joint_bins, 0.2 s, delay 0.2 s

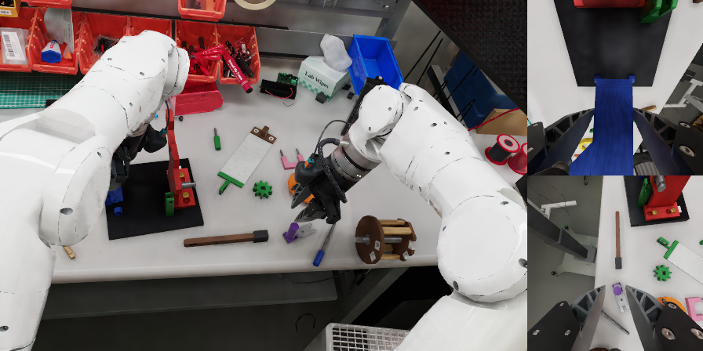R joints 50 -63 -77 -75 75 -11 72, 460 -221 120, -8 33 -94, 98 18 -2, 29. L joints 143 101 -97 -54 -81 32 -78, 509 172 103, -9 31 -95, -96 -29 0, 52. Camera -15 -8 858, 60 -15 -79, 0 -98 18

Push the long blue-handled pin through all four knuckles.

140 125 124 107 105 122 110 90 128 128 128 127 128 128 129 34
